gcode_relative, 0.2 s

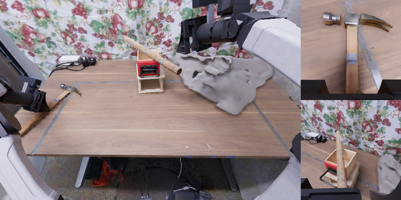R 507 -112 305, 80 45 -39, 49 -87 0, 64. L 446 569 17, 58 -20 -79, -33 -94 -1, 27. Camera 6 23 545, 69 1 -73, 0 -100 -1

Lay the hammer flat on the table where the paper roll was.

T1 G91 G1 X-10.6 Y-15.0 Z0.3 A-0.6 B0.7 C-1.9 S63.5
T2 G91 G1 X-0.3 Y0.2 Z8.4 A-0.3 B-0.6 C0.0 S0.0
